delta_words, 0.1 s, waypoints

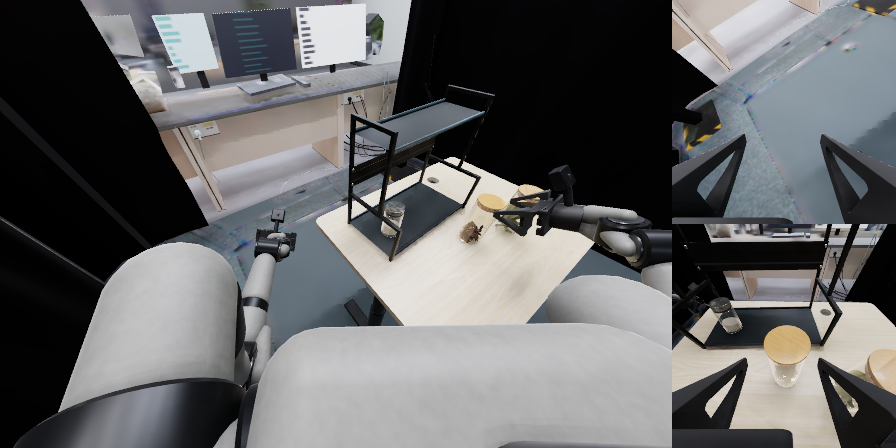R 440 376 418, -54 41 74, 81 1 58, 88. L -231 613 533, -15 65 74, 98 22 1, 89. Base. Camera 536, -1 71 70, 100 2 0

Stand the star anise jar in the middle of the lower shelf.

R left 14 down 33 away 17 tipaway 1 open 2 B500500500
